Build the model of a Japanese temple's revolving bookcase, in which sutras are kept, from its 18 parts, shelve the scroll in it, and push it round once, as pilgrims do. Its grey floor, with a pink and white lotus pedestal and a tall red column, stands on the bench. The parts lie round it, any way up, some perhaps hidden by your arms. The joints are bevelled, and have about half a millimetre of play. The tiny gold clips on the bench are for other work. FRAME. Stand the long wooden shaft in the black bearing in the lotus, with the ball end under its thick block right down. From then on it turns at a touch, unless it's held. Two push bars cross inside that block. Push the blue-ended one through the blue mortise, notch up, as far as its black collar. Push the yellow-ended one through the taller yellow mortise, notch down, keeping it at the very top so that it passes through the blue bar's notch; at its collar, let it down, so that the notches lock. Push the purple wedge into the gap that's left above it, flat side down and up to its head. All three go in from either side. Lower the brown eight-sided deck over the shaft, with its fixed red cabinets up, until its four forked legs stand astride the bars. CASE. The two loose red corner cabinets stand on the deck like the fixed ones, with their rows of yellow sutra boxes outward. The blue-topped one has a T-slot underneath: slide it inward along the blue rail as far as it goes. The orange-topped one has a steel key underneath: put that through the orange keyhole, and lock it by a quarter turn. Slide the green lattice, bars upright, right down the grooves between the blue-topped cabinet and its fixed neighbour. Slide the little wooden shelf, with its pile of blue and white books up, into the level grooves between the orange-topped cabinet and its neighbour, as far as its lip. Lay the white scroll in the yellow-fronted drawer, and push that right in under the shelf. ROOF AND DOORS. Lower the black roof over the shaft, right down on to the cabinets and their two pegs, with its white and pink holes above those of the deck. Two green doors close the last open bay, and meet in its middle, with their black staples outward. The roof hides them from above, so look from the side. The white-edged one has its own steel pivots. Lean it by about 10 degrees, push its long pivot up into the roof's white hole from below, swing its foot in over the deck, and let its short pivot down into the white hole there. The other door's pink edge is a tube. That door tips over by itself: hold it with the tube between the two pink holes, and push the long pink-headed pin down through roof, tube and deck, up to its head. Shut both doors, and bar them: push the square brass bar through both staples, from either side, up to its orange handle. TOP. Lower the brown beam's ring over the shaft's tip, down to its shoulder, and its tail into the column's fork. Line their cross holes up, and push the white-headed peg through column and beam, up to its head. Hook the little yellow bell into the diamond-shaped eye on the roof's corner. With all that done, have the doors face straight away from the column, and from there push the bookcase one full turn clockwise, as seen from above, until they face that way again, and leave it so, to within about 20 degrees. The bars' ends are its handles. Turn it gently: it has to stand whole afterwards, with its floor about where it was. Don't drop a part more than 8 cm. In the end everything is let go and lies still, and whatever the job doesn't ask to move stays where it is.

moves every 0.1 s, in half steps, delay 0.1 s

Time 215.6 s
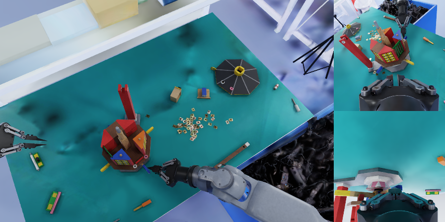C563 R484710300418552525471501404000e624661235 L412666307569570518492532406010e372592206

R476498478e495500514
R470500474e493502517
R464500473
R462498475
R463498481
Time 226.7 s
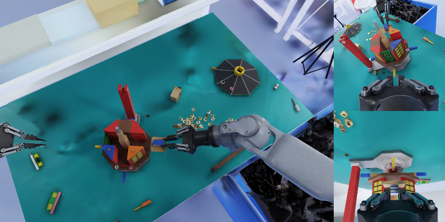C563 R496690316414551505495501400017e630644253 L412666307569570518492532406010e372592206

R486500501
R486500501
R486502501
R486502501
R492502501
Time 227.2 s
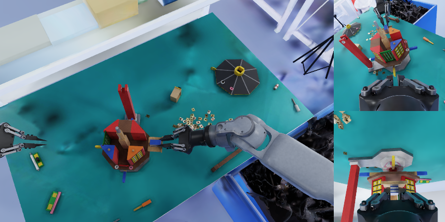C563 R493690316414551505495501400017e628645254 L412666307569570518492532406010e372592206

R496500502
hold
hold
R494502500
R490502501
R486500501
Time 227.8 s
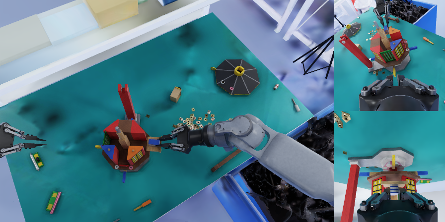C563 R492690316414551505495501400017e627646255 L412666307569570518492532406010e372592206

R486500501
R486500501
R486502501
R480500500
R476502500
